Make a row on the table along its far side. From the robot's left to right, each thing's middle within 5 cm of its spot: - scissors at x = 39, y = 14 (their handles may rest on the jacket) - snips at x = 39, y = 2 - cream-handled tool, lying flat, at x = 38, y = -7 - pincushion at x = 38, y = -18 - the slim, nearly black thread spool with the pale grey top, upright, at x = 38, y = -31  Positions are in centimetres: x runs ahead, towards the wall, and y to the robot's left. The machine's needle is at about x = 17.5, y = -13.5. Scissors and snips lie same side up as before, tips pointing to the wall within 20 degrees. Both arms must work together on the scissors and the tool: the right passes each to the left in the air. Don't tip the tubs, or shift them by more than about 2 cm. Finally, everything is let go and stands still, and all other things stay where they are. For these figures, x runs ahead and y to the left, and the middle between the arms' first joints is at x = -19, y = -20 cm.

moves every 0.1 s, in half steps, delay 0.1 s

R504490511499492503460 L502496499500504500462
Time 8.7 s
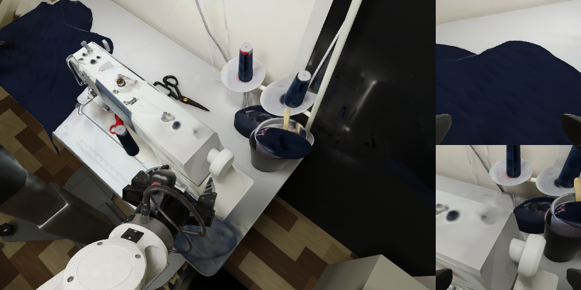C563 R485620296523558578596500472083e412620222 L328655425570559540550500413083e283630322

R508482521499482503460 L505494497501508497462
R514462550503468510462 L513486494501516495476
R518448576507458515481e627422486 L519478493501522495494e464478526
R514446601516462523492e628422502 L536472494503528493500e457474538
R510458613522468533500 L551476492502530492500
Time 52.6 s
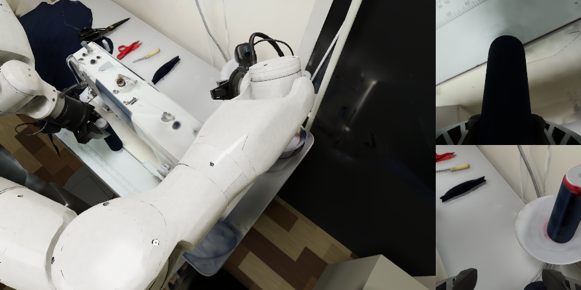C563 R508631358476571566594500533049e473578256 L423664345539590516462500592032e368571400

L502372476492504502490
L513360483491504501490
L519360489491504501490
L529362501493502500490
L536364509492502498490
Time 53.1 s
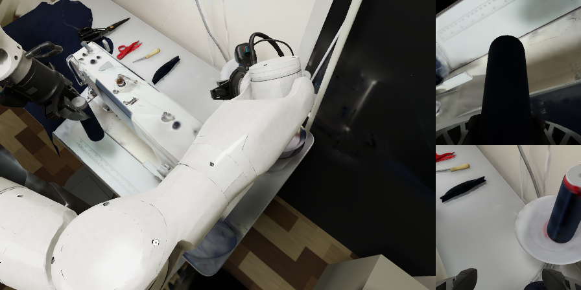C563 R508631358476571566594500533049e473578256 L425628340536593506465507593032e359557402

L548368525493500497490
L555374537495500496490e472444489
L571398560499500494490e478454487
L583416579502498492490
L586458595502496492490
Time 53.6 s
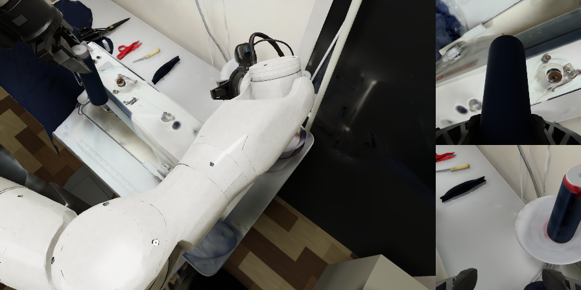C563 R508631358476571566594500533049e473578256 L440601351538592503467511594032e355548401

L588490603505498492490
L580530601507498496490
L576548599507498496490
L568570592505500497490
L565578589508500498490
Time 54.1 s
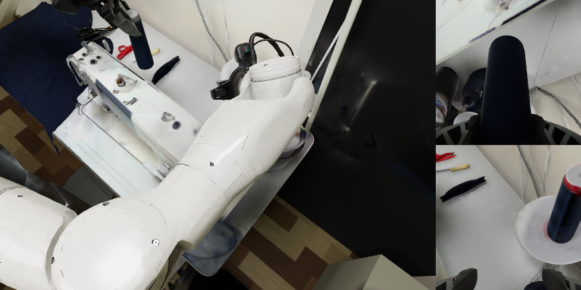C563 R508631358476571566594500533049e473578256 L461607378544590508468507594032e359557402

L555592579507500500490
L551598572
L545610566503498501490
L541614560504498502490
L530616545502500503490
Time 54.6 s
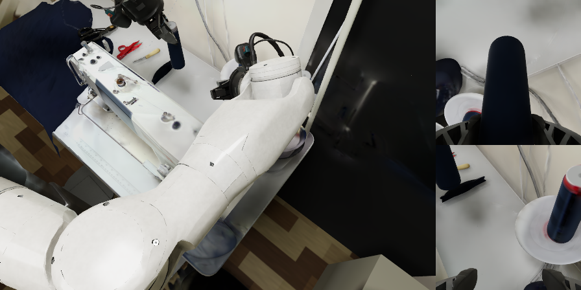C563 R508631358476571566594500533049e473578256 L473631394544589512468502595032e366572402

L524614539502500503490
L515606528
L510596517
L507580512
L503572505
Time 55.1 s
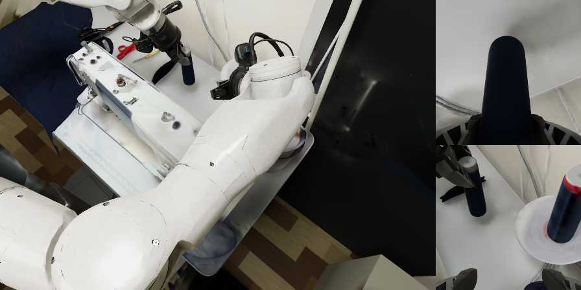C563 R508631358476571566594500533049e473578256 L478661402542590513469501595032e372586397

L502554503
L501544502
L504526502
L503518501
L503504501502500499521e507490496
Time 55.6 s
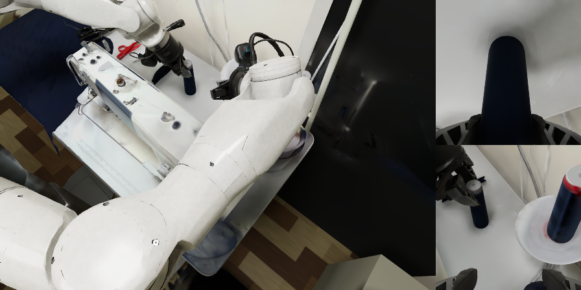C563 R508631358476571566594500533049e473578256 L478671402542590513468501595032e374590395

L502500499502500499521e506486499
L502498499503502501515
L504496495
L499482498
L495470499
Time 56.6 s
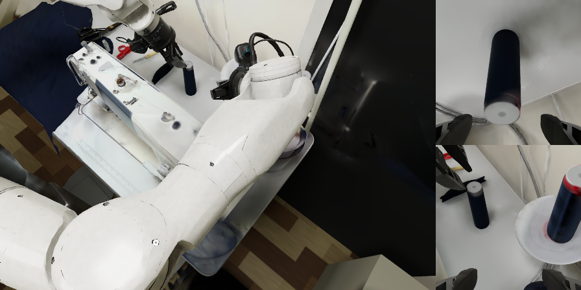C563 R508631358476571566594500533049e473578256 L473653401541590514468500595052e369581400

L494466494
L496484498
L499492498e500486500
Le502488499
hold
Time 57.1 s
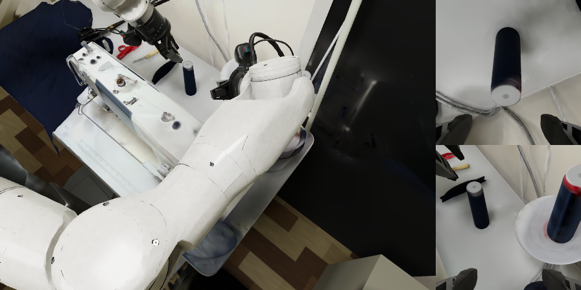C563 R508631358476571566594500533049e473578256 L472649401542590514469499595052e367577402

hold
hold
hold
hold
hold
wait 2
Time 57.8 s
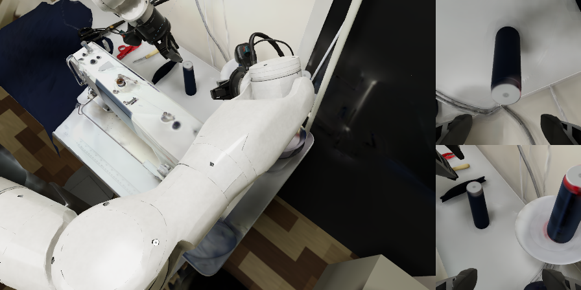C563 R508631358476571566594500533049e473578256 L472649400542590514469500595052e367576402

hold
hold
hold
hold
hold
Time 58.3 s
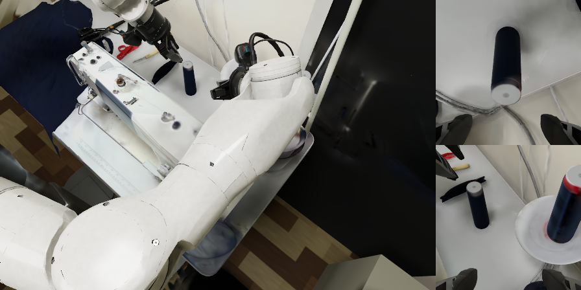C563 R508631358476571566594500533049e473578256 L472649400542590514469500595052e367576402

done
